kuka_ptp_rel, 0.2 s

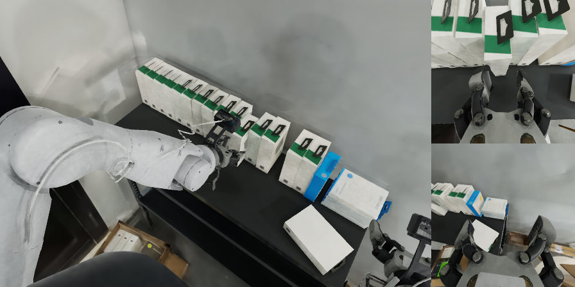R joints -52 -74 88 -121 -71 5 76, 557 -238 248, 95 14 -29, 15 -99 -1, 120. L joints -48 -77 74 -95 -76 13 17, 627 211 116, 82 -4 -57, -5 -100 1, 50. Camera 163 -51 812, 51 36 -78, 58 -82 0

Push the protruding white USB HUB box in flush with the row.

L: PTP_REL {A1 2.27, A2 -0.46, A3 0.57, A4 -0.90, A5 3.50, A6 -2.46, A7 2.53}
L: GRIP(50.7)
